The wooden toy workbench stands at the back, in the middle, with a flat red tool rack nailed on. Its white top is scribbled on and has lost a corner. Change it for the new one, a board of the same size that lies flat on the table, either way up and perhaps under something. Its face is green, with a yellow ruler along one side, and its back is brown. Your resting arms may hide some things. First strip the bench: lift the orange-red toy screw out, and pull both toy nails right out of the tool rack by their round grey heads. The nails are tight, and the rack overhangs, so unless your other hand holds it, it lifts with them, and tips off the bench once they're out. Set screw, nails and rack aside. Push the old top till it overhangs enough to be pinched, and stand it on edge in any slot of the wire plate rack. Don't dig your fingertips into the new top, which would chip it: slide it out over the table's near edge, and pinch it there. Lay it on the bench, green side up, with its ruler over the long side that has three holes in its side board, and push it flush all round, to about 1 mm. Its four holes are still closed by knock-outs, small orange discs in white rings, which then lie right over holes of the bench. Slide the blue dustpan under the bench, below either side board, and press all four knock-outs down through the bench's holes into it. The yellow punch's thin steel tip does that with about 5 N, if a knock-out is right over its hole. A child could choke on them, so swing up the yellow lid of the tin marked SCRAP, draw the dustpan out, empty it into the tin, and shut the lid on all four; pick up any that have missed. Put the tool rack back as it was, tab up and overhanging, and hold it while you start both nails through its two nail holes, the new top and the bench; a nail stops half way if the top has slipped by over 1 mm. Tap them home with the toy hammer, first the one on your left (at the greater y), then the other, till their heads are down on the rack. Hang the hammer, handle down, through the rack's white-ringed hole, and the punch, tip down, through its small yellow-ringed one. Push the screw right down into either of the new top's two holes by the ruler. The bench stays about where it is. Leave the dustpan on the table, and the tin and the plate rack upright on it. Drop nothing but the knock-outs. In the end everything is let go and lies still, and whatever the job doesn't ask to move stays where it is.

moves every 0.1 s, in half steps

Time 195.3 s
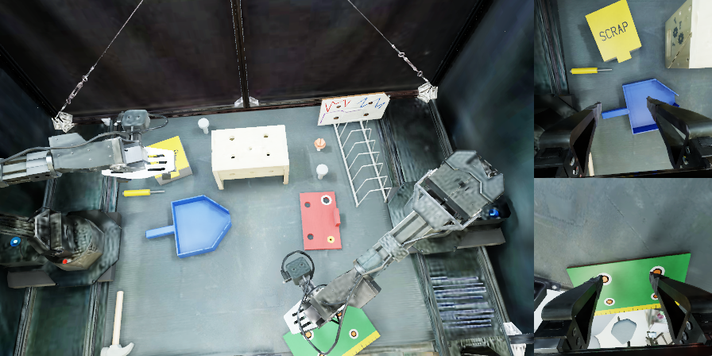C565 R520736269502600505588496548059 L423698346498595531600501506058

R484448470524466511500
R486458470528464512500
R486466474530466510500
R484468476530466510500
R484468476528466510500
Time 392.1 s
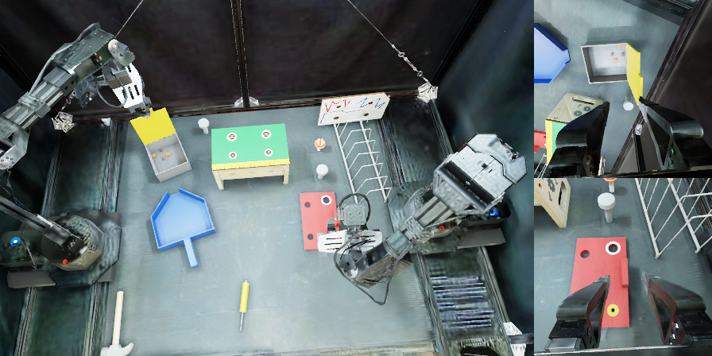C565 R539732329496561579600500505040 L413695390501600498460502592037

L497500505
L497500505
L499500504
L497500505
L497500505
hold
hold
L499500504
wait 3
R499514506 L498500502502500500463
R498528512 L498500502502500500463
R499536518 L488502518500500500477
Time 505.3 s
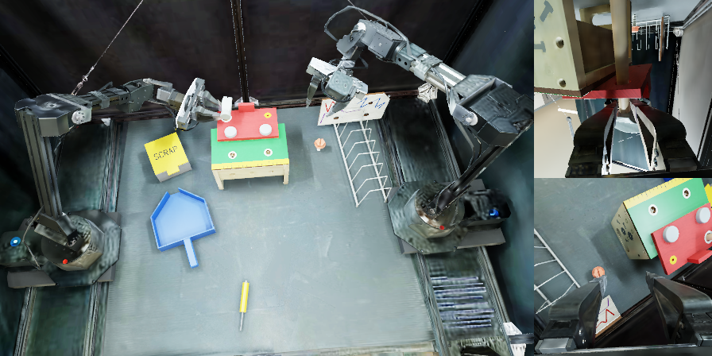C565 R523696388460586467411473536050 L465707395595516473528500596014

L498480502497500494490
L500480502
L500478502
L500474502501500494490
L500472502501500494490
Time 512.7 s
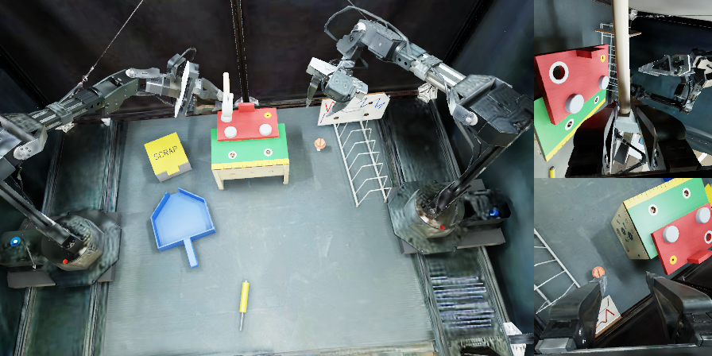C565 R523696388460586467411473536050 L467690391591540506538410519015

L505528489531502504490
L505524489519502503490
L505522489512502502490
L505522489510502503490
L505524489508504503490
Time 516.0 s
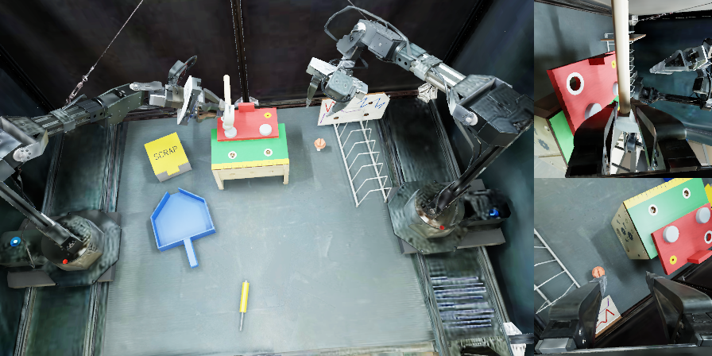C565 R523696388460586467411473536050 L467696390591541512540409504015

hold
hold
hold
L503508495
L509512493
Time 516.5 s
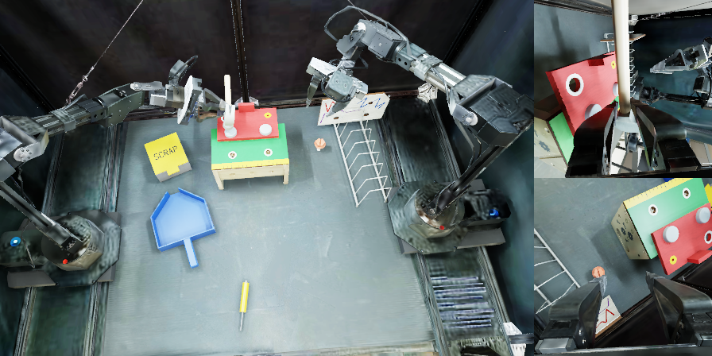C565 R523696388460586467411473536050 L468697390591540512540409503015

L505542491501502504490
L499570490501502506490
L495560493
L493536493
L491532491497500505490
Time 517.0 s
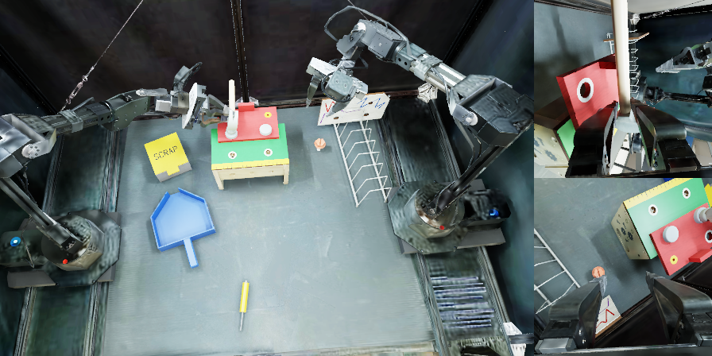C565 R523696388460586467411473536050 L469702390591540512540408500015

L493494493494500503490
L495456495494498501490
L495460497
L498466500
L496500501
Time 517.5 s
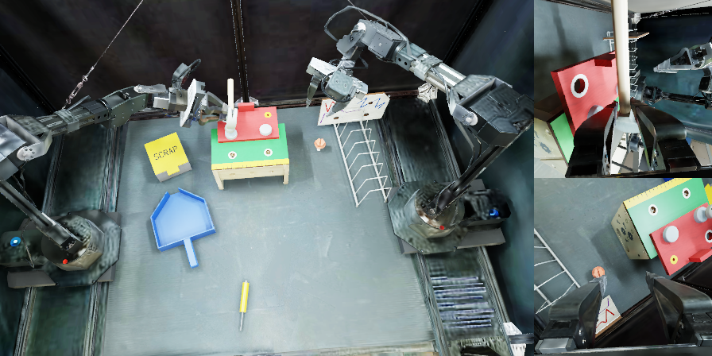C565 R523696388460586467411473536050 L469699389590541511541409503015

L495516497502500502490
L495528497
L493528495
L493530495496500503490
L491528495499502504490
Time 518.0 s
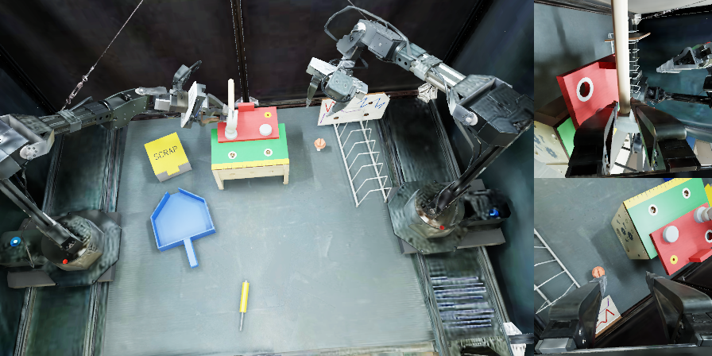C565 R523696388460586467411473536050 L469701390590541512542409500015

L493530493
L493530491
L491536491
L491542491497500507490
L491544491497502508490
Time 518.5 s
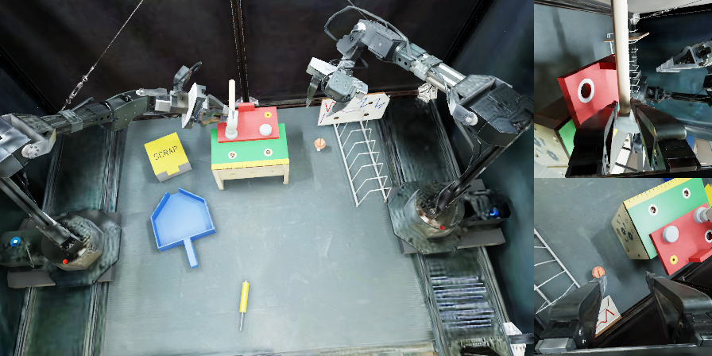C565 R523696388460586467411473536050 L469702390591540512540408499015

L489542492497502508490
L489540492497502508490
L488542490495502509490
L491538491497500508490
L488540490497502508490
L489540492497502508490
L489540492497500508490
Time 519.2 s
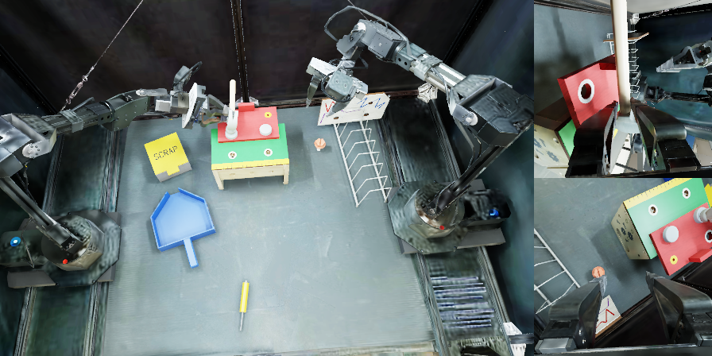C565 R523696388460586467411473536050 L469702390591540512540408499014

L488538490497502508490
L489538492495500509490
L488540490495502509490
L488540490497502508490
L489518492495500507490
L493496491495500505490
L495478493494498503490
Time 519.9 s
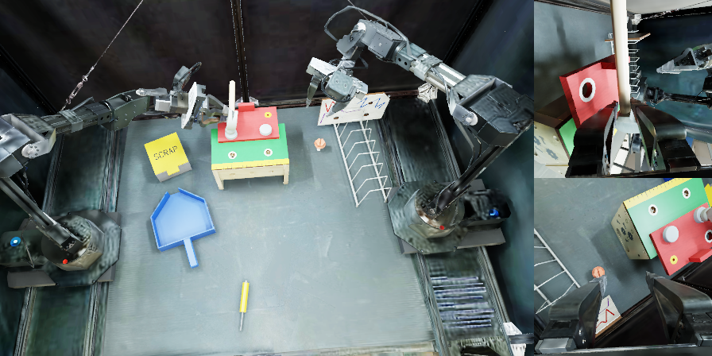C565 R523696388460586467411473536050 L469702390590541512541409502014

L497458494496498499490
L520454499498500502490
L543452502501500506490
L565468501502502512490
L571484500502504514490
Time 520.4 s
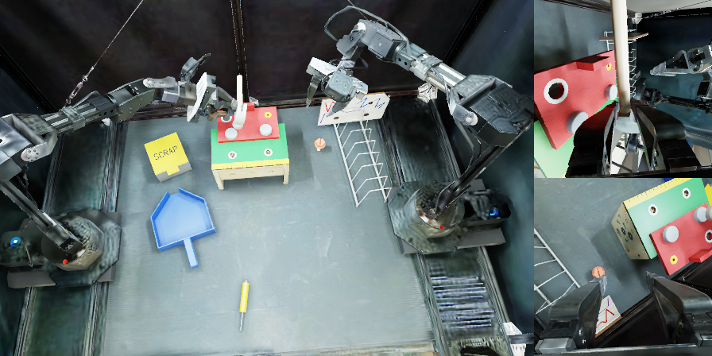C565 R523696388460586467411473536050 L476695390588546511546411505014

L553494502504502512490
L543500506503500510490
L539502506501500510490
L537502507501500508490
L531500504501500506490
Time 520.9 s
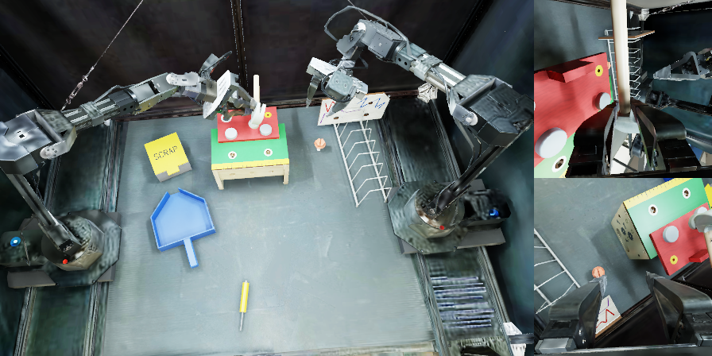C565 R523696388460586467411473536050 L486696390584553510553415504014

L525500503501500506490
L521500503
L517498504
L515500504500500502490
L517502504501498504490
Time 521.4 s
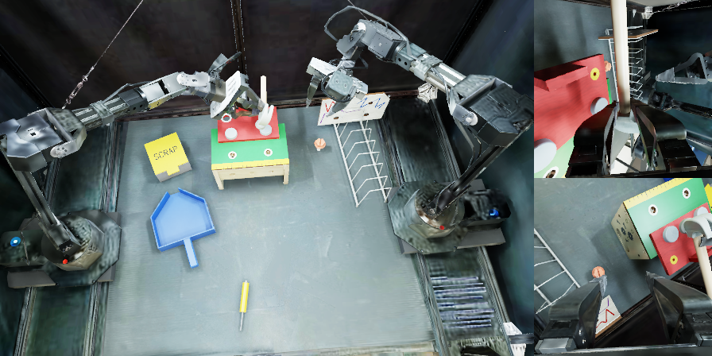C565 R523696388460586467411473536050 L491697391583556509556417503014

L517500504
L512496500
L504494501
L501492504
L501494504
L501494504
L501492504
L501492504
L501492504
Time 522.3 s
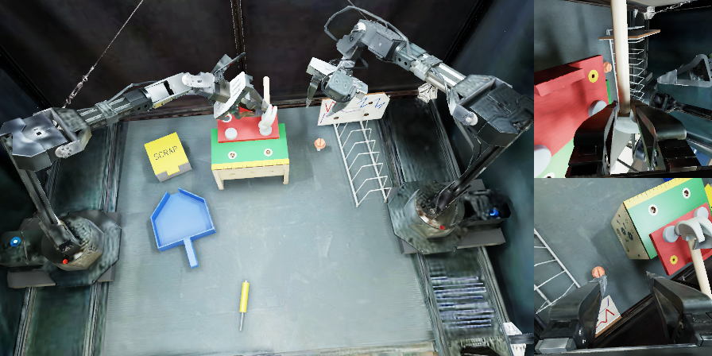C565 R523696388460586467411473536050 L492698391582557509557418503014

L500494502
L498496500
L498494500
L500494500
L498494500
L498512500500502502490
L496528503
L494544503503502504490
L492554501
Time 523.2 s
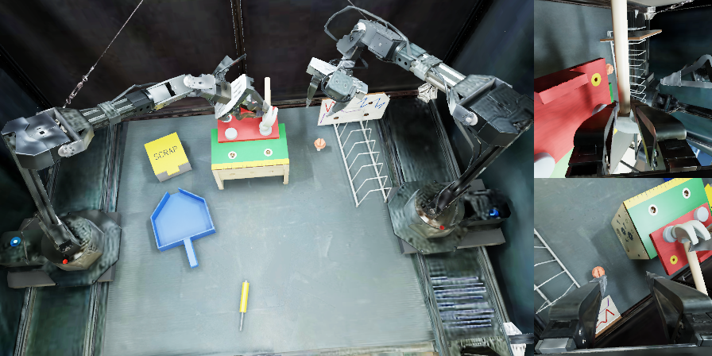C565 R523696388460586467411473536050 L493700391582556510557418501014

L492544499
L492530499
L492494499497500505490
L494460499496498501490
L496460499
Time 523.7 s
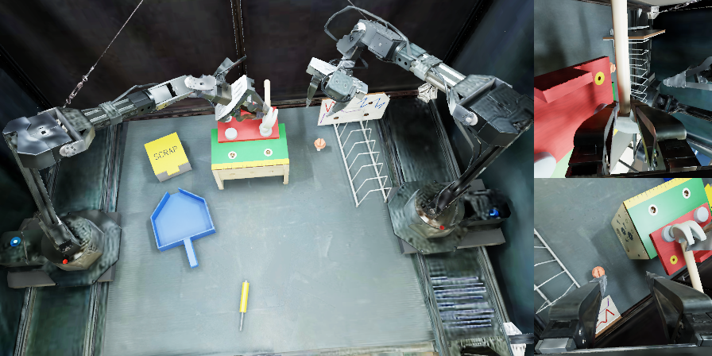C565 R523696388460586467411473536050 L493701391581557509557418504014

L496464503
L496490503504502499490
L494510501
L492520501504502501490
L492522501
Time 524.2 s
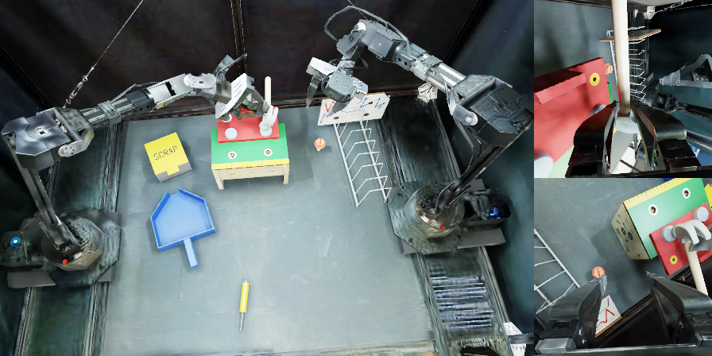C565 R523696388460586467411473536050 L493700391582556510557418501014

L492528499
L490532497
L490534497499500504490
L490534499
L490534499499502506490
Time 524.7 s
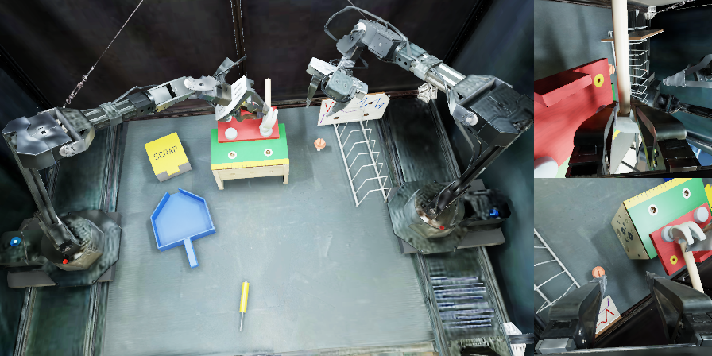C565 R523696388460586467411473536050 L493702391582556510556417500014

L490542497499502506490
L488542498499502508490
L488544500499500508490
L488542498497500508490
L486540500497500508490
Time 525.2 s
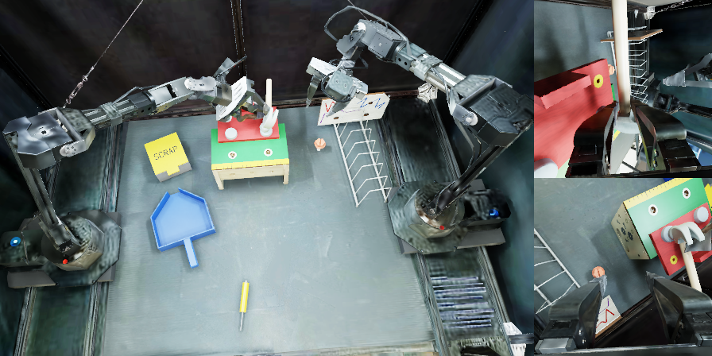C565 R523696388460586467411473536050 L493702391583556510556417500014

L486542498497502508490
L486542498497502508490
L486540500497500508490
L486542500497502508490
L486542498497502508490
L486542500497502508490
L486542500497502508490
L488540498499502508490
L488540498499502508490
L486540500497500508490
L488540498497502508490
L486546498499502508490
L483554496499502510490
L484558498500502512490
L482560499500502512490
L482558499500502512490
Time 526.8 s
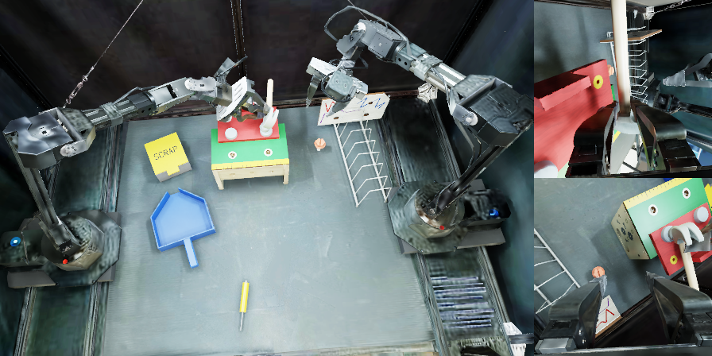C565 R523696388460586467411473536050 L494702391583555510556417499014

L482556499500502512490
L479556497498502512490
L482554499498502512490
L481556497498502512490
L481556497498502512490
L480556499498502512490
L481556497498504512490
L481556497498504512490
L481556497498502512490
L484516498495500509490
L488476498493500505490
L481446497488498502490
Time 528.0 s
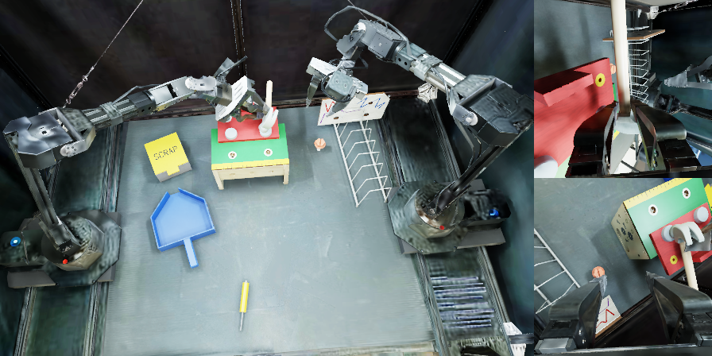C565 R523696388460586467411473536050 L493702390581558508558418503014

L477416497483496496490
L458406504475492492490
L438416507466490491490
L426430509460488492490
L426432505458488492490
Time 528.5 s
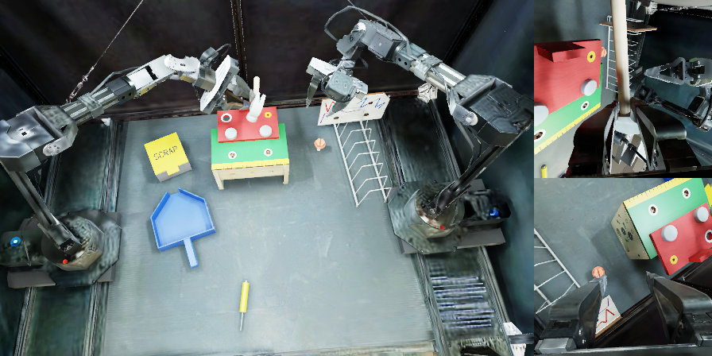C565 R523696388460586467411473536050 L484687390583556499554420527014

L431440500458490492490
L437450499456490490490
L448462501454490490490
L454470503454488492490
L458476506454488492490
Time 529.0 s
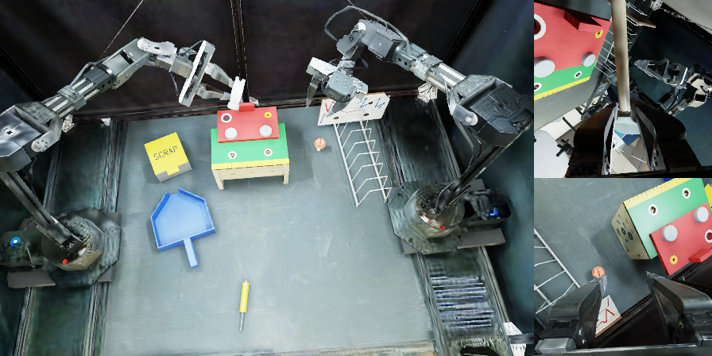C565 R523696388460586467411473536050 L473679390586549488547432556014

L463478507454490492490
L463482509454490492490
L465486511452490493490
L467490513452488491490
L467490513450488491490
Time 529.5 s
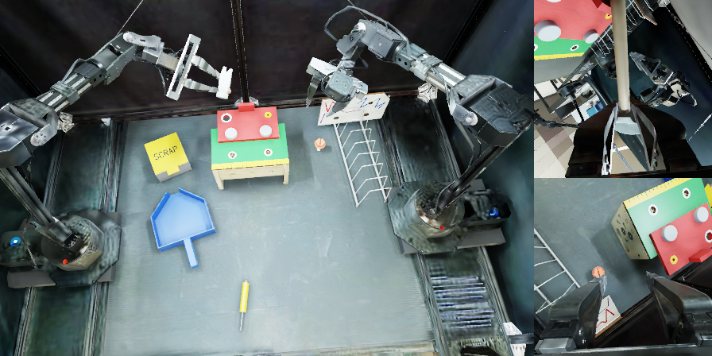C565 R523696388460586467411473536050 L468674391590540480539450577014

L469498512450490493490
L473506512449490493490
L482512513452490493490
L488518512454490492490
L491518509463492495490
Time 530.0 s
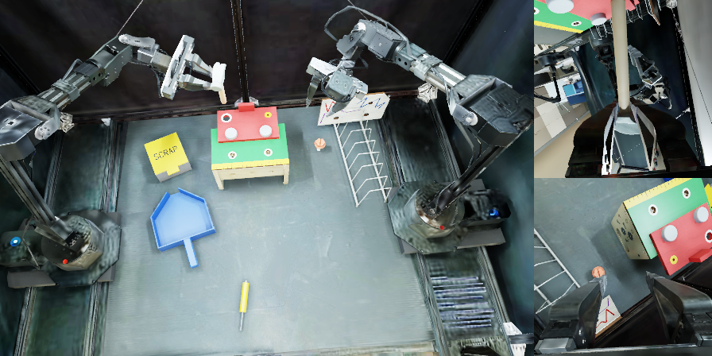C565 R523696388460586467411473536050 L464673394593528476532476592014

L493520509465492495490
L493522509463492495490
L491522509463492495490
L491516507473494496490
L491510505485496496490
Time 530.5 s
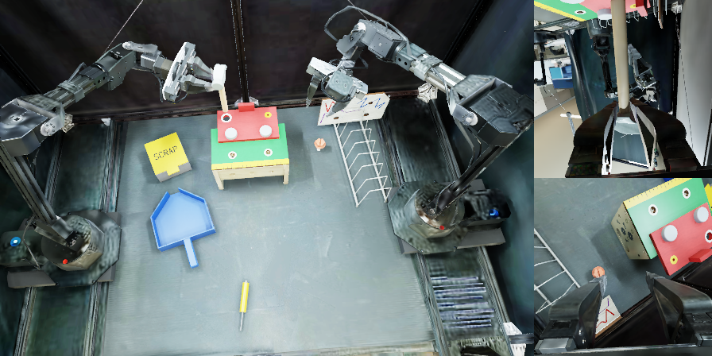C565 R523696388460586467411473536050 L465676395594520474527494596014

L490510503490498497490
L490510503492498499490
L490508503492498499490
L490508503492498499490
L490506503492498499490
L490508503492498499490
L490508503492498499490
L491508505494498499490
L491514505492498499490
L492520503490498499490
L492522503490496499490
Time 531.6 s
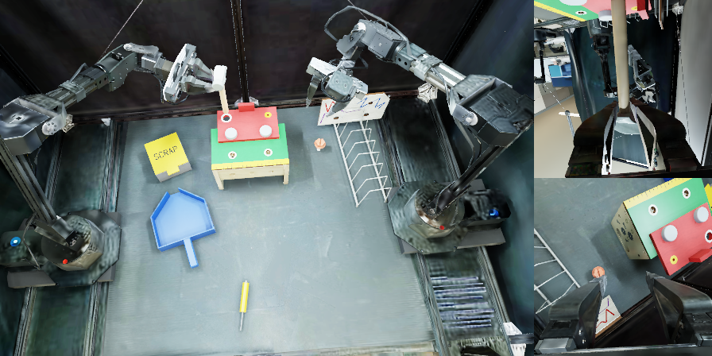C565 R523696388460586467411473536050 L465677395595520474527497596014

L492524503492496497490
L492524503492498497490
L492524503490498497490
L490518503490498499490
L490512503492498499490
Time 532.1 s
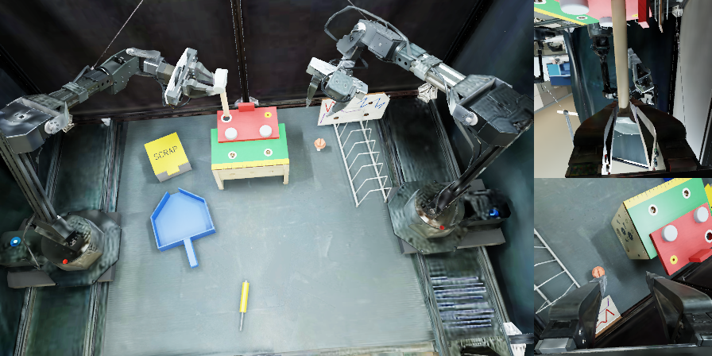C565 R523696388460586467411473536050 L465680395595519474527498596014

L490508503494498499490
L490510503494498499490
L490508501494498499490
L490508501494498499490
L490508501494498499490
L490506503494498499490
L490506503494498499490
L490506503494498499490
L488510504492498499490
L488514502492498497490
L486516502492498497490
L486516502492498497490
L488514502492498499490
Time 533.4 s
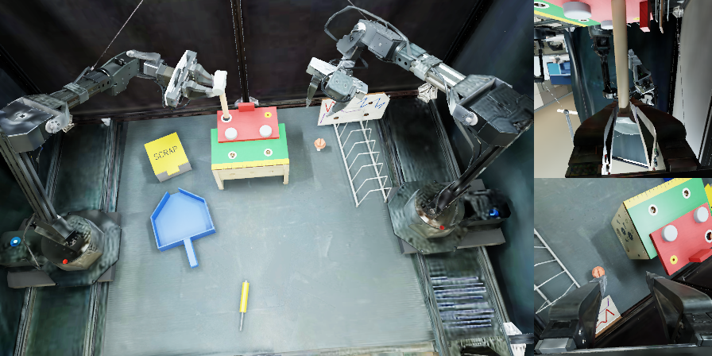C565 R523696388460586467411473536050 L464682395595518474527499596014

L488512504492498499490
L490510501492498499490
L490508503494498499490
L490506503494498499490
L490506503494498499490
L490508503492498499490
L490508503492498499490
L490506501494498499490
L490506503494496499490
L490506503494498499490
L490504501494498499490
L490504503494498499490
L490510501494498499490
L490518501494498499490
L490520501494498499490
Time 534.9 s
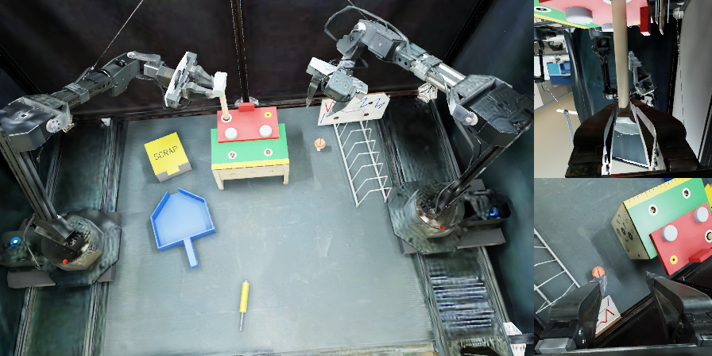C565 R523696388460586467411473536050 L464683395595518474527499596015

L490522503494498499490
L490524503494496499490
L490522503492496499490
L490522503492498499490
L490522503494498499490
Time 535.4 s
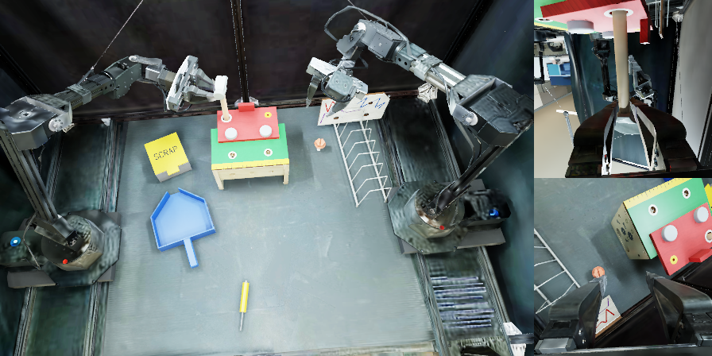C565 R523696388460586467411473536050 L464686395595518474527499596015

L488520502494498499490
L488522504494498499490
L488522504494496499490
L490520501494496499490
L490522501492498499490
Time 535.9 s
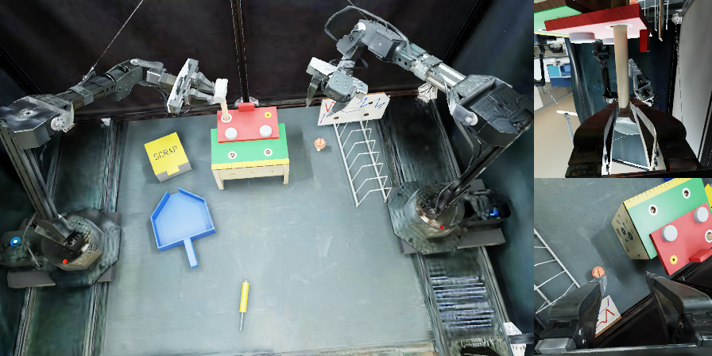C565 R523696388460586467411473536050 L464689395595518474527499596015

L490524501492498499490
L490520501492498499490
L490520501494498499490
L490522503494498499490
L490520503493496497490
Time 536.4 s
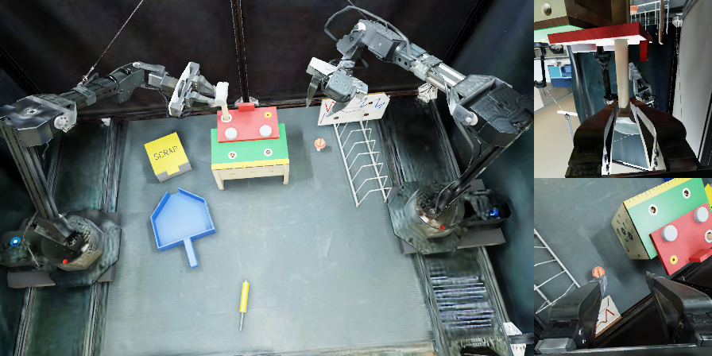C565 R523696388460586467411473536050 L464693395595518474527499596015

L490516501494496499490
L488510502492498499490
L490508501492498499490
L490508501494498499490
L490506501494498499490
L490506501494498499490
L490506501494498499490
L490506501494498499490
L490506501494498499490
L490512501494498499490
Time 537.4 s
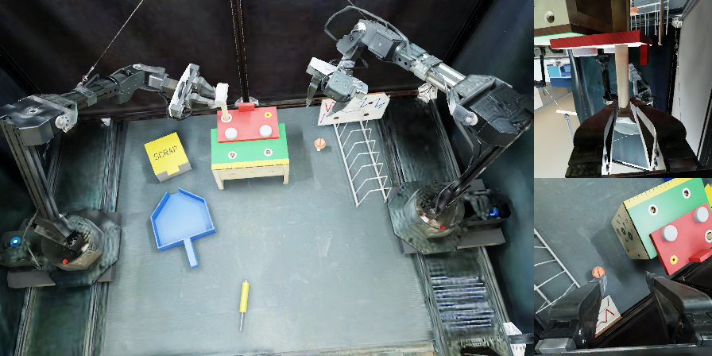C565 R523696388460586467411473536050 L464694395595518474527500596015

L492518501494498499490
L494516499
L494518499
L494520499
L494518499
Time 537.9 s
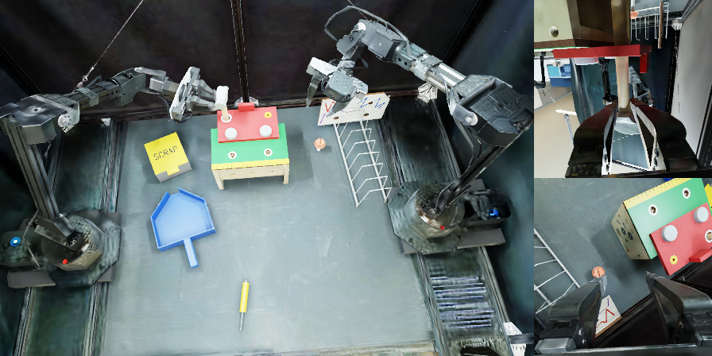C565 R523696388460586467411473536050 L464697395595518474526500596015

L494518499
L494520501
L494518501
L494518499
L494520499
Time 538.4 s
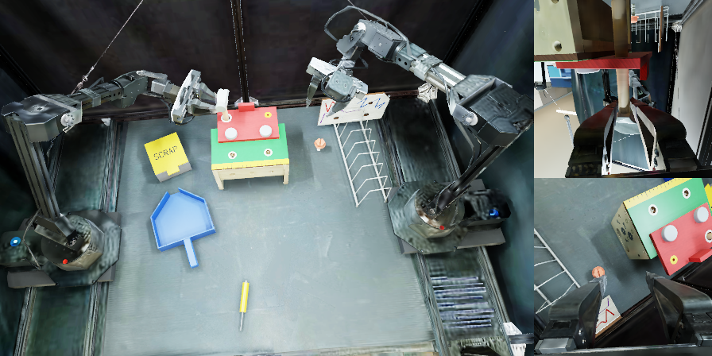C565 R523696388460586467411473536050 L464700395595517474527500596015

L494518501
L494518501
L494520499
L494518501
L494518499
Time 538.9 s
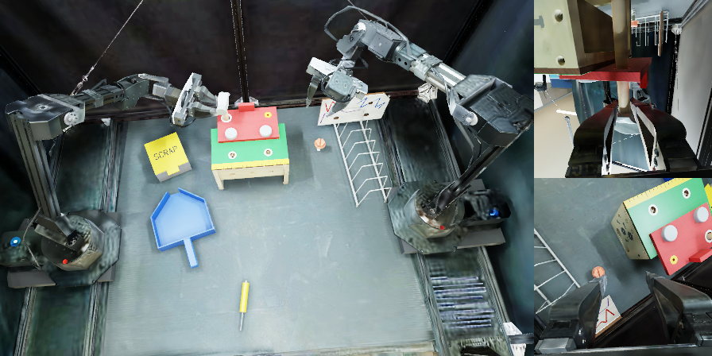C565 R523696388460586467411473536050 L464703395595517474527500596015

L494518499
L494518499
L494518499
L494520499
L494518501
